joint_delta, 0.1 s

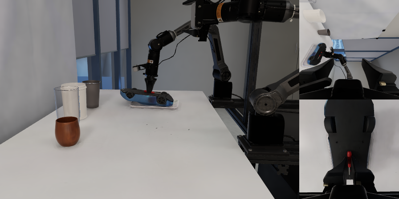R joints 19 109 -75 0 54 21, 371 -196 78, 12 1 -99, -8 -100 -2, 10. L joints -10 39 -40 -82 34 -8, 218 127 397, 73 -69 -3, -1 -5 100, 83. Camera 273 1023 321, 8 -97 -23, -100 -8 0

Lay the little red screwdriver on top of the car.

R502500499494501505516 L500500500500500500501
